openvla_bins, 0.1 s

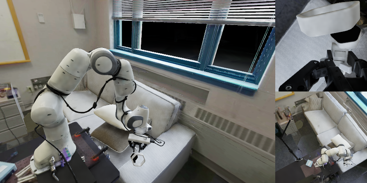R -8 426 939, -11 96 26, -98 -15 12, 29. Camera 1058, 5 -90 -44

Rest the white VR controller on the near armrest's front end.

126 138 133 128 128 127 0
